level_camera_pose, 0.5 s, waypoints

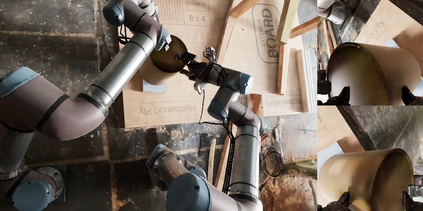R 341 877 328, -58 69 44, -54 -72 43, 88. L 253 881 395, 50 77 -40, -61 64 47, 88. Camera 1136, 27 95 15, 96 -28 0
R585719332442569544446428543088 L563720349550577460439564547088

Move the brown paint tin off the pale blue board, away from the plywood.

R584716332442568545446427542088 L564716348551576460440565547087
